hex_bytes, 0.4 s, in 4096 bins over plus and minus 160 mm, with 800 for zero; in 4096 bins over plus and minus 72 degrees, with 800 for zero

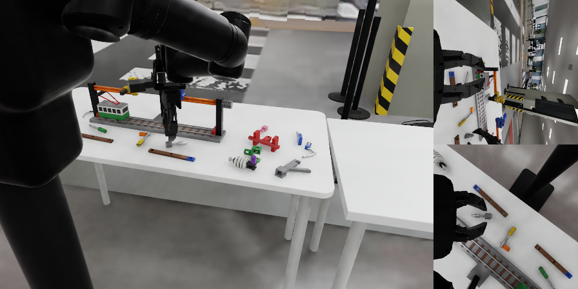R -164 516 943, -10 99 -3, -37 -1 93, 37. L -552 356 1008, 44 26 86, 89 -1 -46, 21. Camera 559, 0 50 86, 100 -1 0

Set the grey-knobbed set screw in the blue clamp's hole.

7FB7FF8F2800800800FFF800800800800800800BE8
